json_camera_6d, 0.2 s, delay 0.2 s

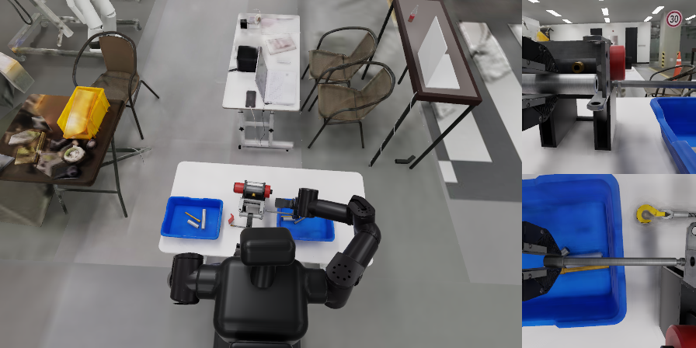R 184 220 1565, -4 35 94, 13 -93 35, 15. L -57 230 1552, 8 -74 67, -5 66 75, 24. Camera 1605, 2 -49 -87
{"right": {"position": [0.184, 0.220, 1.565], "rotation": [-0.990, -0.138, 0.009, 0.133, -0.928, 0.347], "gripper": 0.015}, "left": {"position": [-0.057, 0.230, 1.552], "rotation": [0.996, 0.092, -0.020, -0.046, 0.665, 0.746], "gripper": 0.024}}

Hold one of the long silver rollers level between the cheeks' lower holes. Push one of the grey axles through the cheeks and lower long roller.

{"right": {"position": [0.179, 0.219, 1.565], "rotation": [-0.992, -0.129, 0.015, 0.126, -0.929, 0.347], "gripper": 0.000}, "left": {"position": [-0.057, 0.219, 1.568], "rotation": [0.999, 0.028, 0.018, -0.032, 0.664, 0.747], "gripper": 0.000}}
